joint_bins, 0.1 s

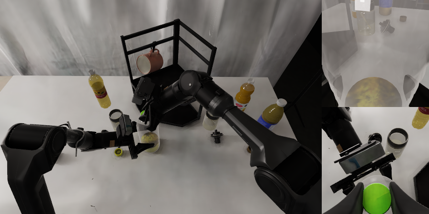R joints 39 112 -108 32 61 -53, 348 85 236, 10 64 -76, 99 -16 0, 31. L joints -5 118 -46 76 -67 -21, 349 85 84, 29 -90 -32, -95 -30 -2, 75. Camera 2 1 717, 62 5 -79, 5 -100 -3

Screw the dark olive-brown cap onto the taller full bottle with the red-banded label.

131 123 136 122 118 143 70 124 124 137 110 133 133 88
